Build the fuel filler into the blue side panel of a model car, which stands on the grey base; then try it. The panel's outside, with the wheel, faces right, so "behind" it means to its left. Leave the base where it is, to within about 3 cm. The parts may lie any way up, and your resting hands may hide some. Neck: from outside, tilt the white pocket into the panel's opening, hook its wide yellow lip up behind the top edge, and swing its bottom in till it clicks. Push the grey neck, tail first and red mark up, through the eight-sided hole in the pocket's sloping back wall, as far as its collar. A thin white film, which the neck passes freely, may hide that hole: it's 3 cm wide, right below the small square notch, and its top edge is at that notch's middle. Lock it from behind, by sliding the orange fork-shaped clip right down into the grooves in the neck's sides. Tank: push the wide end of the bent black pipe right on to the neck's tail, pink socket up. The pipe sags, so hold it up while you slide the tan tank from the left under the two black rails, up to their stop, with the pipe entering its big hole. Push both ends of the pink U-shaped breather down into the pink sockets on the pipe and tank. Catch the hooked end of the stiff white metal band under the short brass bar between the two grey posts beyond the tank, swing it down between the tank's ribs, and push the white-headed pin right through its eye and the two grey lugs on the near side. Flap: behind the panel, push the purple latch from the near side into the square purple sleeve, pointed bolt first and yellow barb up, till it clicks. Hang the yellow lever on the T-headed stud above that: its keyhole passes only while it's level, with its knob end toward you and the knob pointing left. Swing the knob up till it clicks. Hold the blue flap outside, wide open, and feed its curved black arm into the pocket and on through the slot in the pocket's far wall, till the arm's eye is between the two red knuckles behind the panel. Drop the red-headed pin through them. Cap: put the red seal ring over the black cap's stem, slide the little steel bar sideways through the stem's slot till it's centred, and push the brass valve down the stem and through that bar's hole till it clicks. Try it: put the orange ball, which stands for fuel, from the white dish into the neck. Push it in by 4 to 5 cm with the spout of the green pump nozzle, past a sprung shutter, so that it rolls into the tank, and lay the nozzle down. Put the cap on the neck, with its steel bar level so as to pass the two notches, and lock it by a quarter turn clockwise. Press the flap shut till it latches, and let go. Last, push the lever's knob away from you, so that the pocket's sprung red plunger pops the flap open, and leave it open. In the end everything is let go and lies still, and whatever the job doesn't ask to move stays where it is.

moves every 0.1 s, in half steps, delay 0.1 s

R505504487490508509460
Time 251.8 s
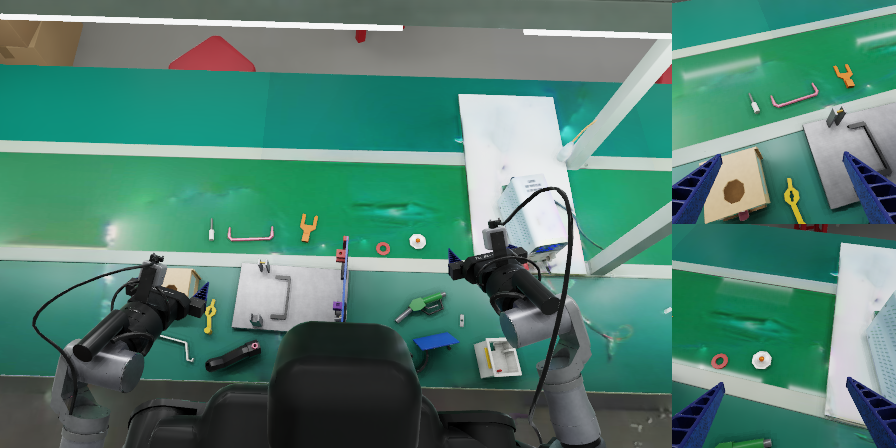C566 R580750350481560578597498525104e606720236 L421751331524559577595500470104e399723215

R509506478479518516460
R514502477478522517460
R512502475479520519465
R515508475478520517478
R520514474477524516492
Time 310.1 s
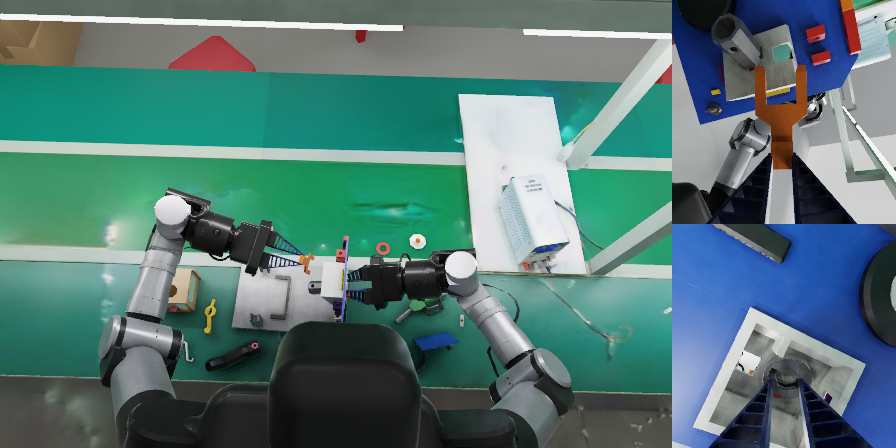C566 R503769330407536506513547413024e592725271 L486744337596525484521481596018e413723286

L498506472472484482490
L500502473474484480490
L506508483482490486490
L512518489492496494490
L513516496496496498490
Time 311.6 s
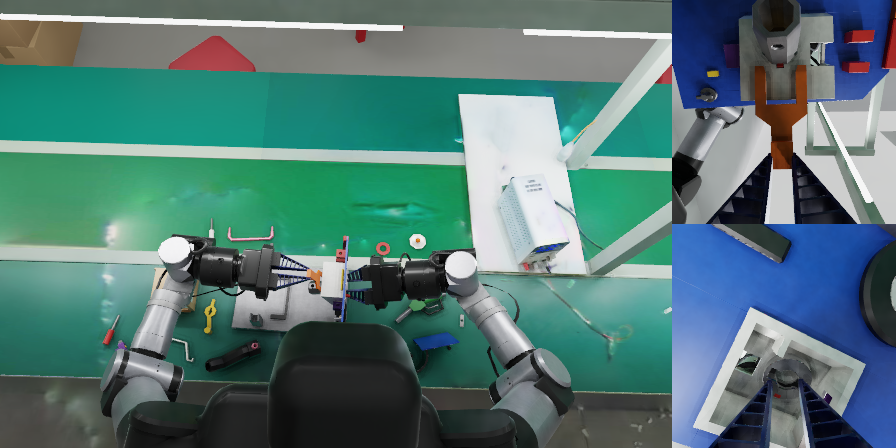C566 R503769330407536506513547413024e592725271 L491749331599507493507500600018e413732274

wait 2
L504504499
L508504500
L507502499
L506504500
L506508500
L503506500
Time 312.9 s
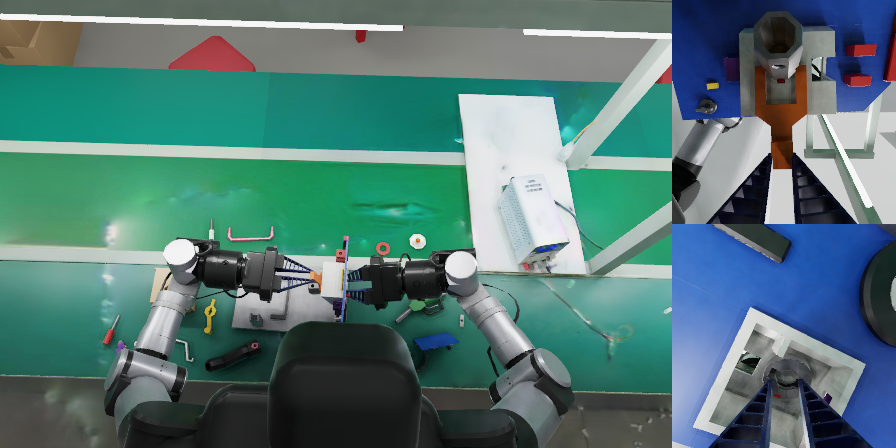C566 R503769330407536506513547413024e592725271 L492753330599508493507500600018e415733274

L504508499
L504508499
L503506500
L503506500
L504508499
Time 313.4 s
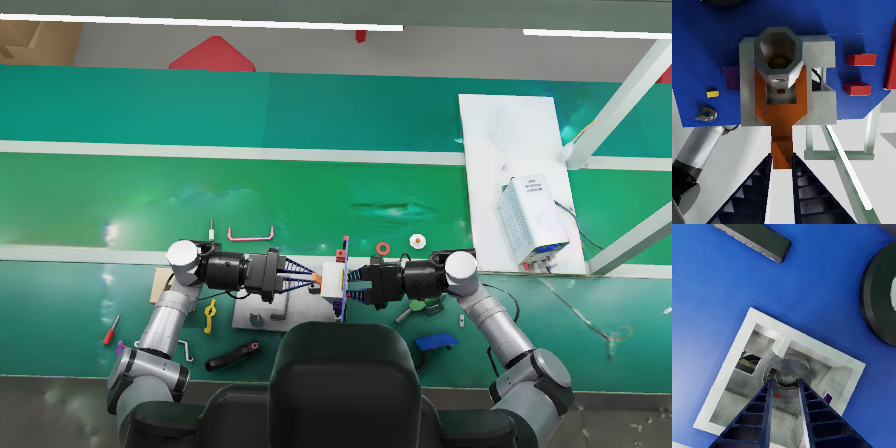C566 R503769330407536506513547413024e592725271 L493755330599508493507500600018e416733274

L504510499
L503506500
L503506500
L504508499
L504508499
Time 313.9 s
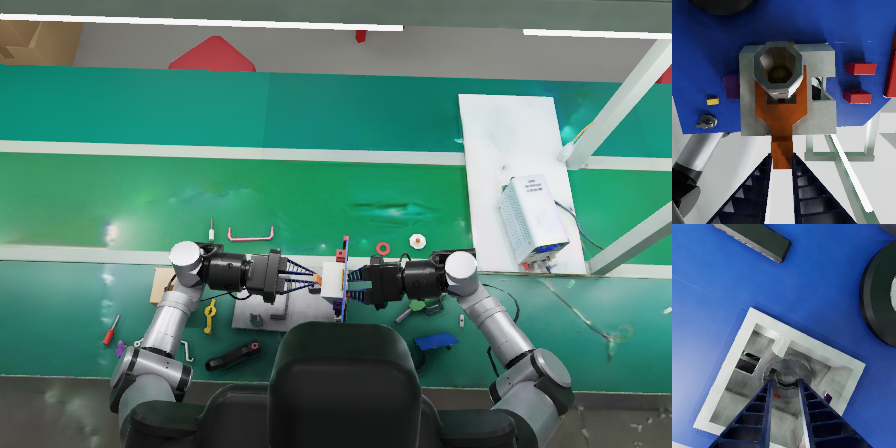C566 R503769330407536506513547413024e592725271 L494757330599508493507500600018e417733275

L503506500
L503504500
L504504499
L504506499
L504506499
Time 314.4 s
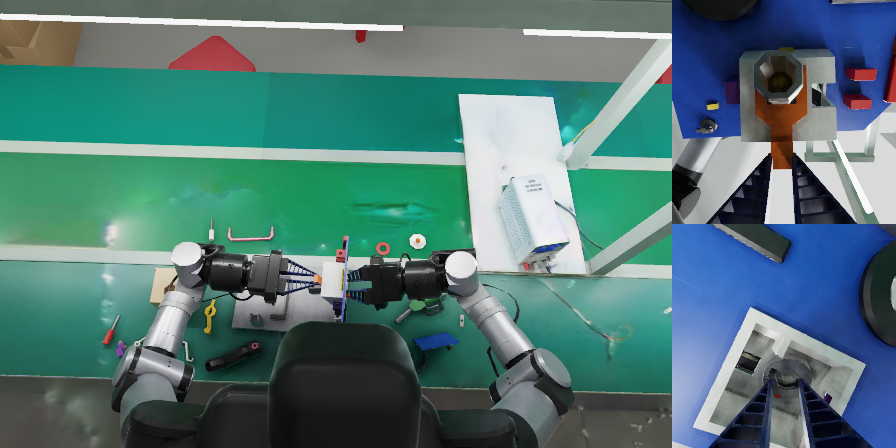C566 R503769330407536506513547413024e592725271 L494757330599507493507499600018e418733275

L500500500
hold
hold
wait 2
R527490497 L500500500500500500514
R555478495 L500500500500500500513
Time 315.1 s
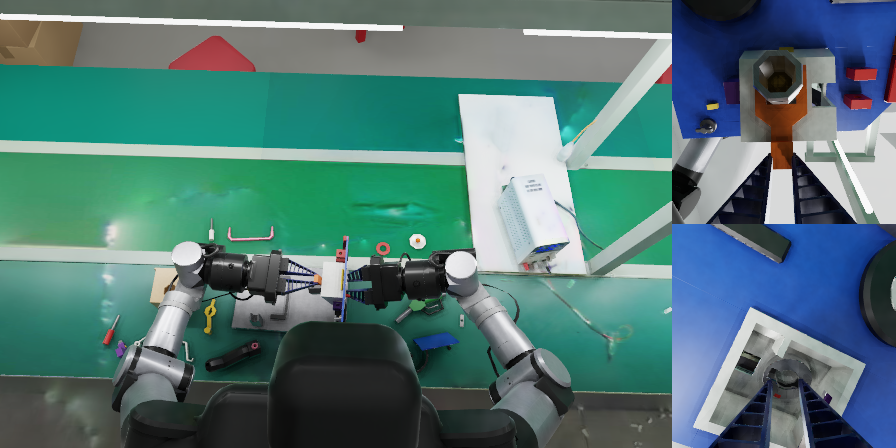C566 R504768329406535504513547412024e593724271 L494757330599508493507499600019e417733275

R573474503 L474500502500500500510
R571474503 L450498502
R542484502 L441506492498494513531
R515496505 L447516478496490522531
R504498504 L449524462497490530518
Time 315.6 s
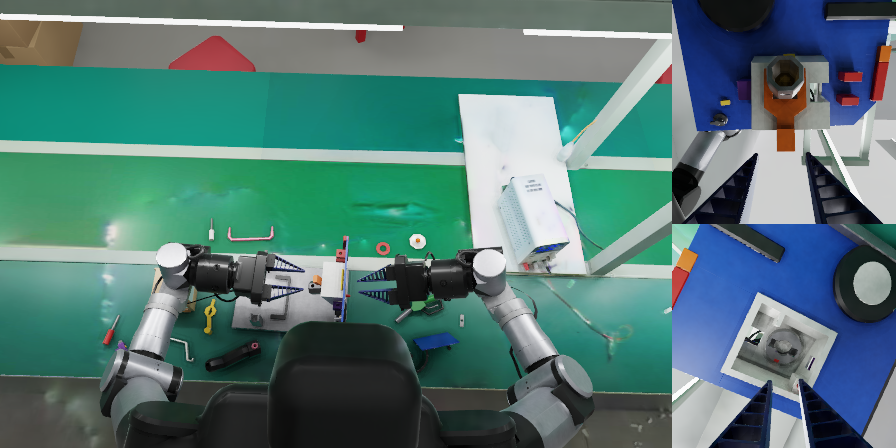C566 R516764329407535505513547413024e598721268 L484760328599516497503502600056e410731270

R504498504 L451526458496488534500
R504500504 L451526455496488534500
R504500504 L452526454496488534500
R504500504 L452526457496488534500
R504500502 L452524457496490534500
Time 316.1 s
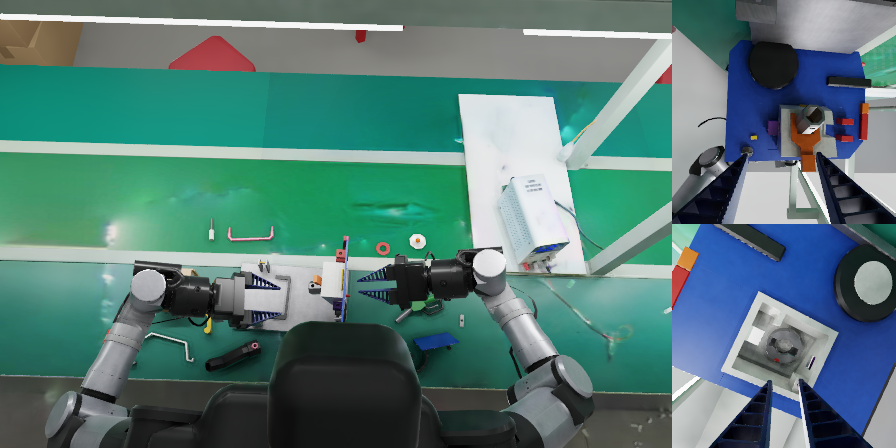C566 R516764329407535505513547413024e598721268 L470768318588547506489507599059e394725252

L452524457496488534500
L452526457496488534500
L452526454493488534500
L452524457493488534500
L452524457496490534500
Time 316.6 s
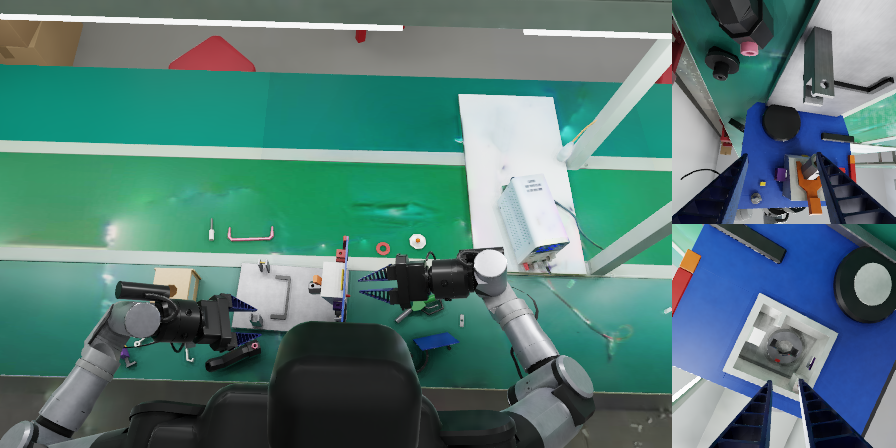C566 R517764329407536506513547413024e599721268 L456776307566574512474507596059e384713239

L452526457496490534500
L458524460496490531500
L466518466496492525500
L473514473496494520500
L486508485498498510500
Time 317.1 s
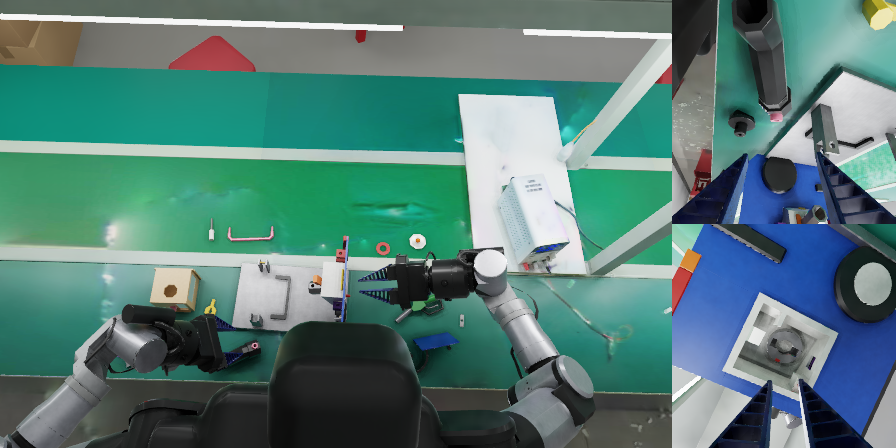C566 R517764329407536506513547413024e599721268 L446782298543589514464503593059e380704234

L488506487497498508500
L482508486497496511500
L486508485498496510500
L489506488500498508500e503504489
L491506490498498507500
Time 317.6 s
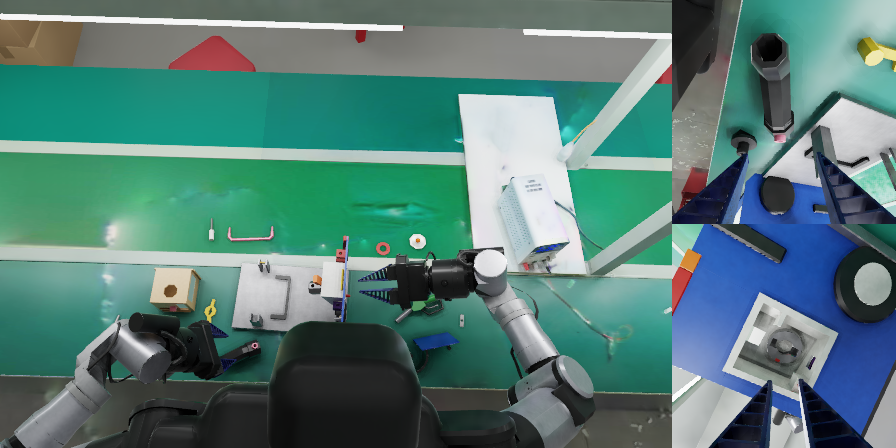C566 R517764329407536506513547413024e599721268 L442784295535593514462501592059e379703232

L492504494498498504500
L493504493498498504500
L493504493498498507500
L493504493
L496502496500500503500
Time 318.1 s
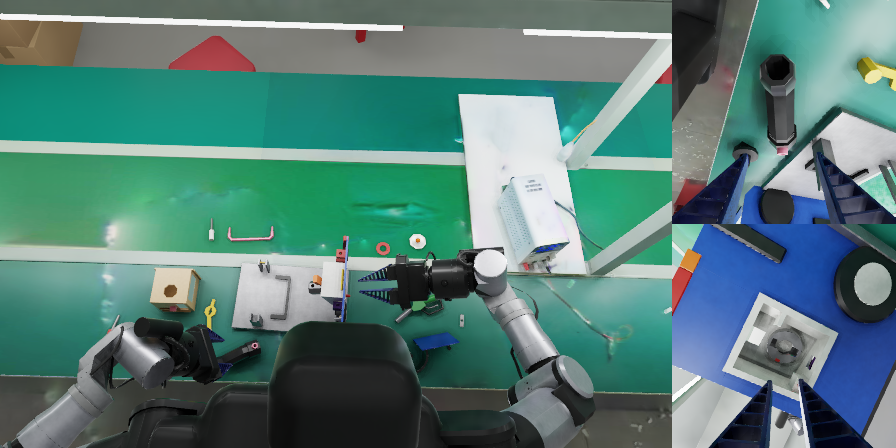C566 R517764329407536506513547413024e599721268 L440785293531594513460500592059e380703231

L496502498
hold
hold
hold
L507522502499500501487
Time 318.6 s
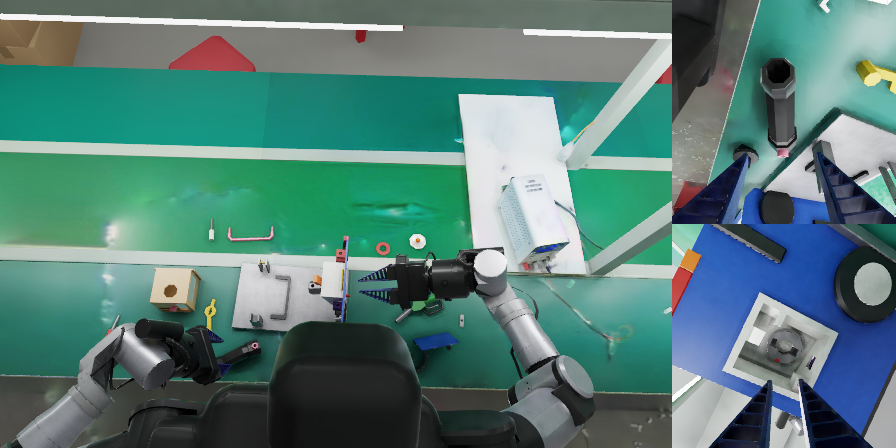C566 R517764329407536506513547413024e599721268 L440785293530594514460500592059e380704231

L514544503499498501487
L513530502500498500492
L510526502
L511530506
L510530505
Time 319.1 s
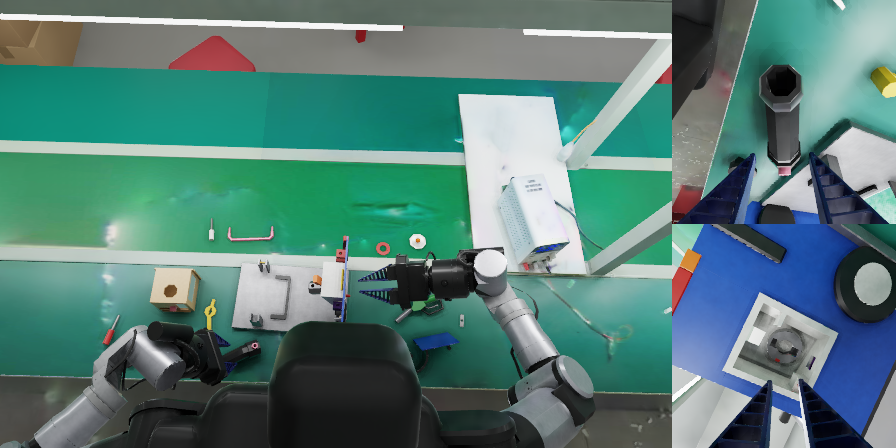C566 R517764329407536506513547413024e599721268 L443794294529595513459500591047e383710231

L508524506
L507520505
L506516503
L503510503
L503508506
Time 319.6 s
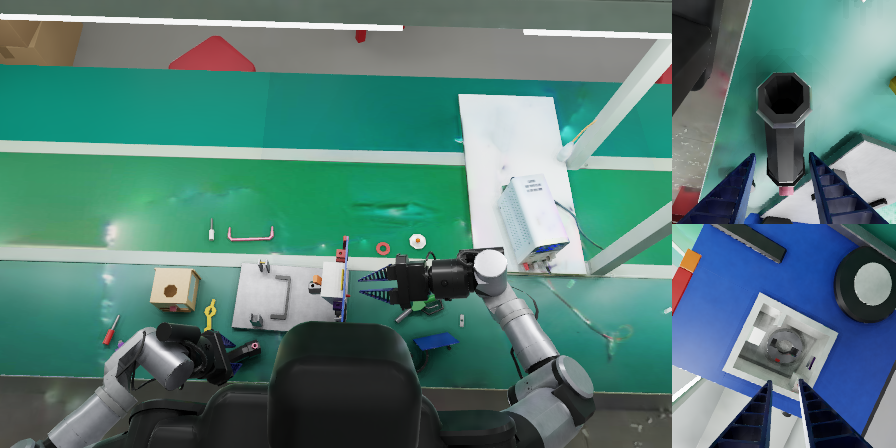C566 R517764329407536506513547413024e599721268 L444799294529595513459500591047e385714232

L503508506
L503510503
L503510503
L504510504
L503506503
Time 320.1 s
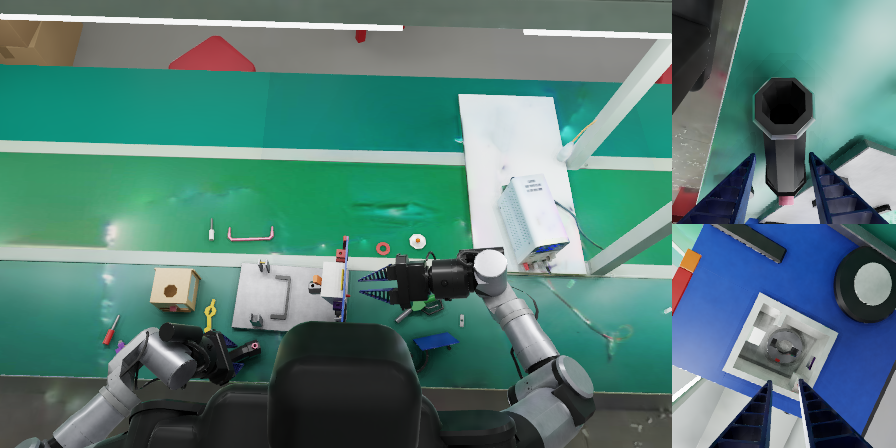C566 R517764329407536506513547413024e599721268 L445801295529595513459500591047e386716232

L501502501500500500460
L500500503500500500460
L500500503500500500468
L499500501500500500471
L500500500500500500471
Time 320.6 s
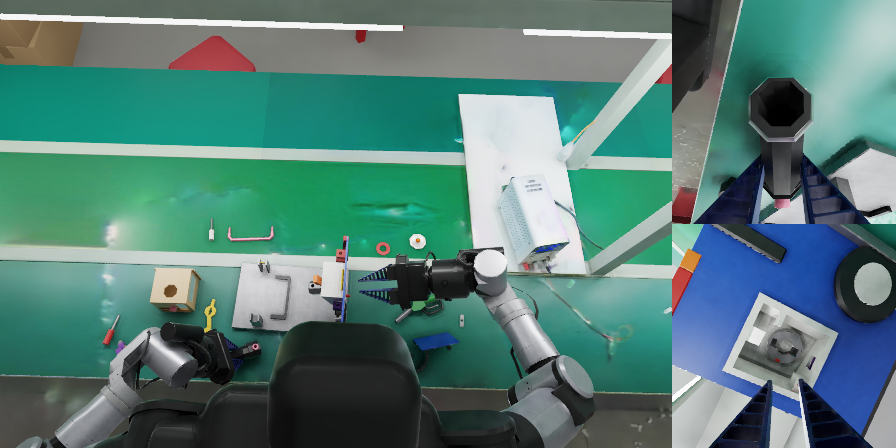C566 R517764329407536506513547413024e599721268 L445802295529595513459500591030e386715233

L500500500500500500471
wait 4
L500472503
L501444504
L511420515502506493490
L517410522503510486490
L518406535506510486490
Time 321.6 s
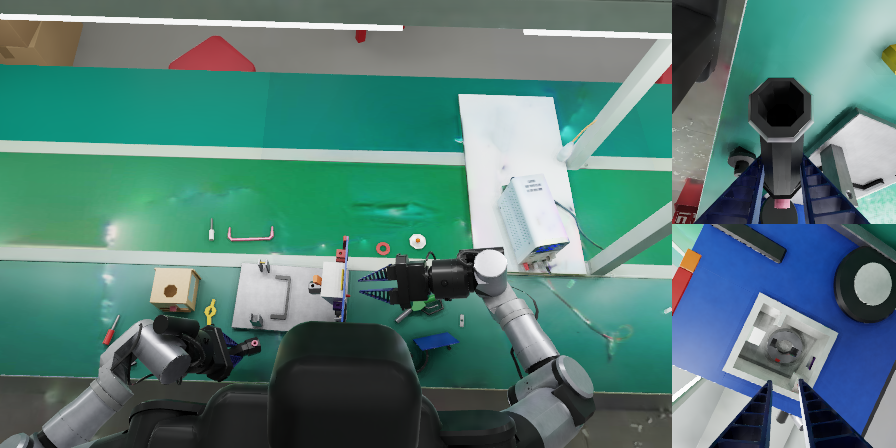C566 R517764329407536506513547413024e599721268 L447787297535593512462502592030e383711236

L521408535505510485490e488480525
L527424541507514480490e495496527
L529440547507514478490
L530464554505514476490
L533480557505518473490
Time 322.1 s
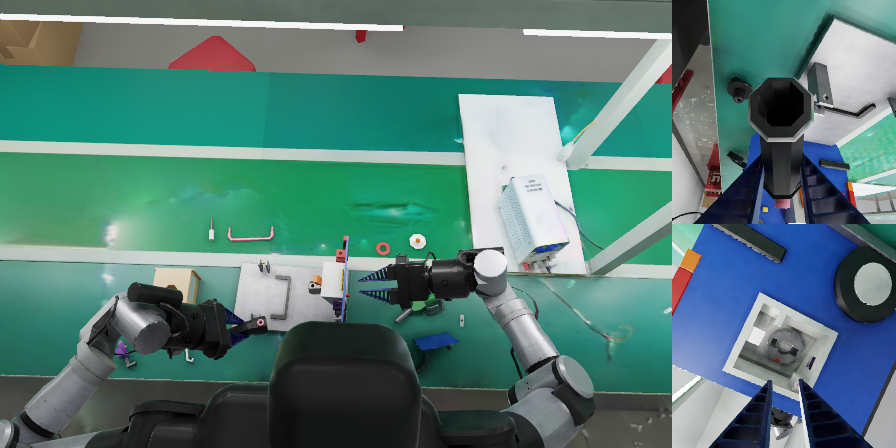C566 R517764329407536506513547413024e599721268 L455769307553584510475504597030e382709244

L537486555506518471490
L537488558506516471490
L536494557504516472490
L536498557504516472490
L535520550503514473490
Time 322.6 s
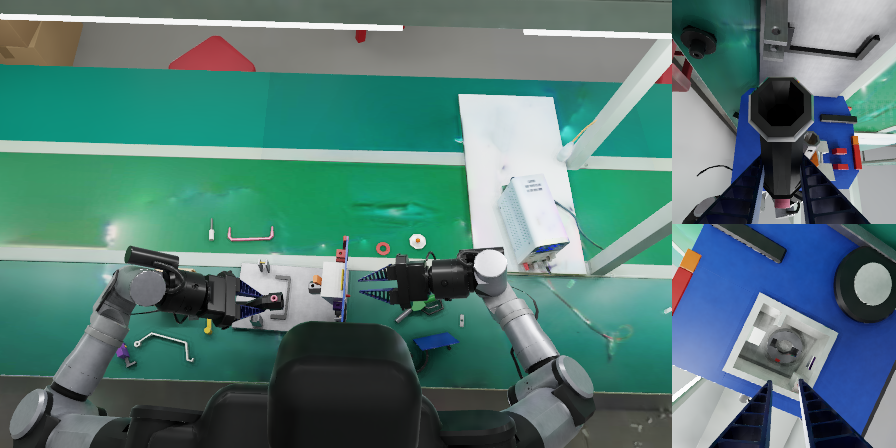C566 R517764329407536506513547413024e599721268 L465766321575566502494503600030e389719257

L531542545502512476490
L515530525499506487490
L509534519499504493490
L512544519502506490490
L515548516499506490490
